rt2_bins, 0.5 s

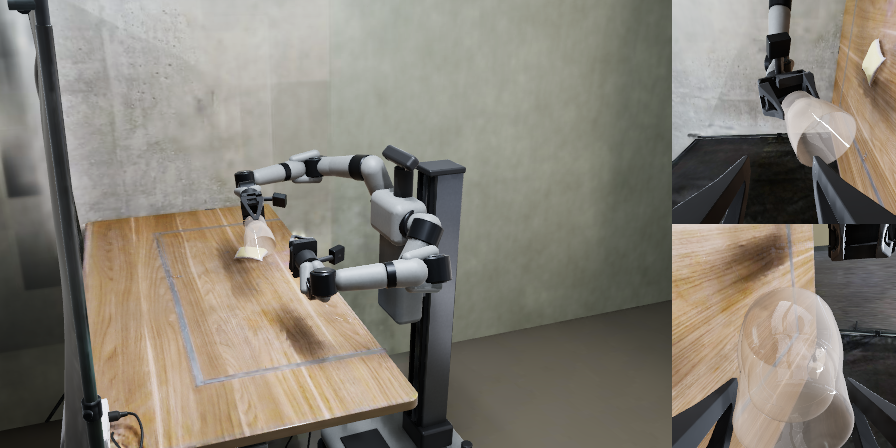R 483 -60 202, 8 90 -43, 13 42 90, 65. L 429 151 211, 0 -100 10, -1 -10 -100, 40. Base. Camera 887 1673 849, -33 -88 -34, -94 35 0

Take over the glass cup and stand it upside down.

0 152 120 114 58 140 110 186 128 127 125 132 128 128 140 128 128 128
